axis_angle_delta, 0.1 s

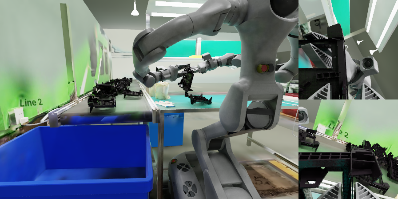R 495 152 233, 20 94 -29, 92 -8 38, 16. L 382 179 256, 45 -87 18, -41 -3 91, 40. Camera -617 553 242, 98 -11 -19, -12 -99 0

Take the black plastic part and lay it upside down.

right position: 0.4 -0.6 0.2; rotation: 0.25 -0.48 -0.84 0.3; gripper: 0.0
left position: -0.9 1.3 -0.8; rotation: 0.80 0.56 -0.20 0.8; gripper: 4.1
